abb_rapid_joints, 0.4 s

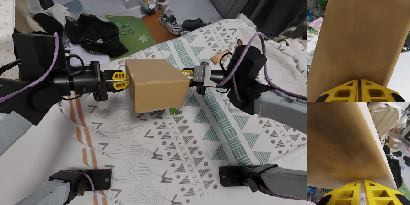R joints 19 98 49 29 -59 -46, 342 -42 170, 17 97 -18, 88 -7 46, 4. L joints -10 78 57 -26 49 -103, 313 128 212, 30 -82 -48, 84 0 54, 3. Camera 138 48 551, 29 -1 -96, -2 -100 1
T_ROB_R: MoveAbsJ [18.9,97.7,48.8,28.5,-59.2,-45.7], vmax, fine, tool0;
T_ROB_R: g_MoveTo 3.9;
T_ROB_L: MoveAbsJ [-9.9,78.4,57.3,-26.4,49.5,-102.7], vmax, fine, tool0;
T_ROB_L: g_MoveTo 3.5;

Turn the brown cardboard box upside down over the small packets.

T_ROB_R: MoveAbsJ [15.0,93.2,46.4,32.4,-67.9,-57.6], vmax, fine, tool0;
T_ROB_R: g_MoveTo 3.6;
T_ROB_L: MoveAbsJ [-16.3,77.2,49.8,-6.1,43.9,-105.8], vmax, fine, tool0;
T_ROB_L: g_MoveTo 3.6;
